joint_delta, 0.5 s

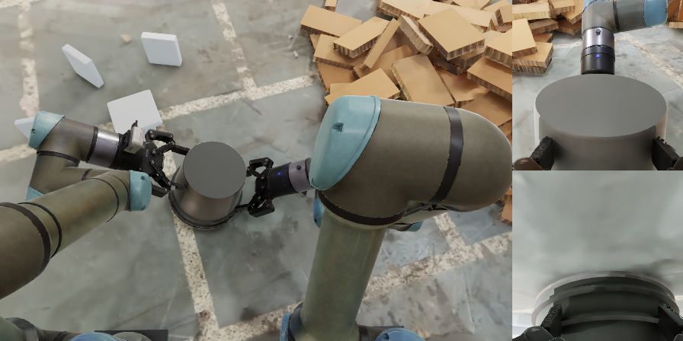R joints 80 -60 137 -153 -33 -107, 412 30 44, 0 85 -53, -100 1 0, 87. L joints 85 -79 134 -153 -145 262, 413 138 178, -1 -82 -58, -100 0 0, 88. Camera -4 -18 1017, 44 0 -90, -1 -100 0

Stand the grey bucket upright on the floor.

R484459502561496472500 L477493503473503460500
